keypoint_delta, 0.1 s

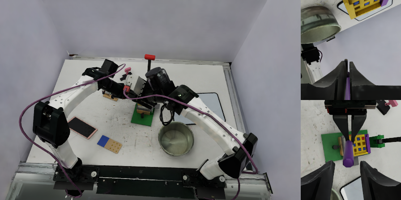R -23 652 431, -62 63 48, 33 -34 88, 37. L -61 732 477, 66 75 4, 33 -34 88, 4. Camera 935, 1 84 54, 100 -1 0

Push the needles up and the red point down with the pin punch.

R500500500498501496501498504 L500502501497503495500499503
